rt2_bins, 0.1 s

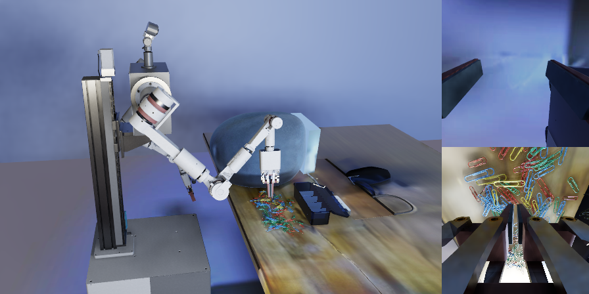R 528 -351 53, 1 -13 -99, 100 -6 2, 5. L 284 432 -336, 30 0 -95, 1 -100 0, 78. Base. Camera 27 -1959 873, 17 92 -34, 98 -18 0

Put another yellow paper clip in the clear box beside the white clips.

0 125 129 127 126 128 130 243 128 128 128 128 128 128 0 128 128 128
